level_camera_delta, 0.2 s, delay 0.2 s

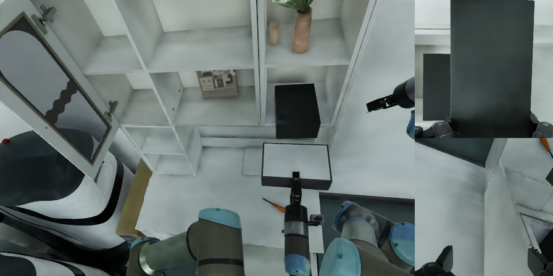R 453 709 586, -7 87 49, -98 1 -17, 87. L 165 907 448, 17 -1 98, 1 100 1, 73. Camera 1388, -15 79 59, 98 18 0

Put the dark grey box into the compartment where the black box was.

R500500500500500500501 L514499581500500500460
